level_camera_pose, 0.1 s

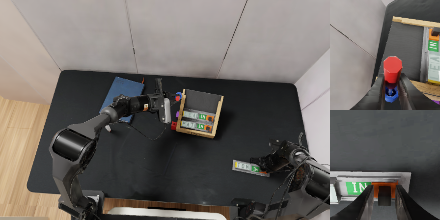R 426 988 178, -2 100 -9, 98 0 -20, 24. L 49 815 424, 85 39 35, 9 56 -83, 14. Camera 1012, 1 91 41, 100 -1 0
R607747295498600491598500480024 L512704356585539535509556417014

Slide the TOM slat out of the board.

L512705356584541536509555417000
